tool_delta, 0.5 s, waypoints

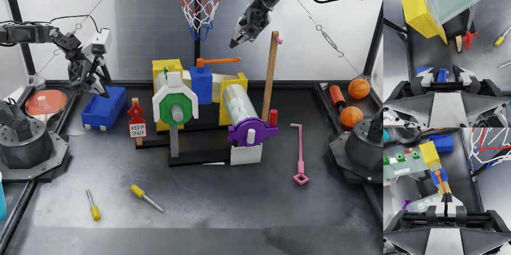R 113 466 1037, -57 81 14, 21 -1 98, 0. L -232 561 952, 50 85 18, -8 25 -96, 37. Camera 729, 0 59 81, 100 0 0

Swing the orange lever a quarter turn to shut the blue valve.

R502515519501500501500 L436495513486488499493
